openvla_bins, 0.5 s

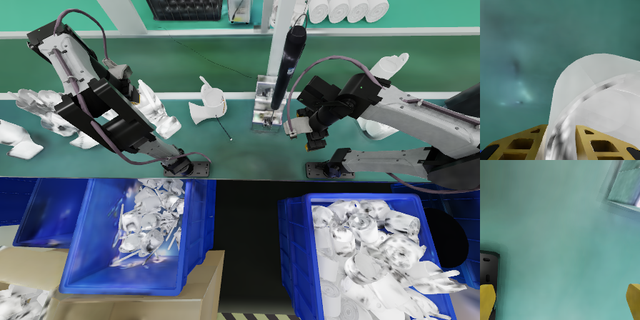R 238 -99 589, -7 20 98, -20 -96 18, 93. L -398 -215 587, 4 19 98, 99 -10 -2, 18. Camera 692, -3 -28 -96

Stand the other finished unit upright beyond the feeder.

88 148 111 123 115 77 255 185 125 121 136 136 161 0
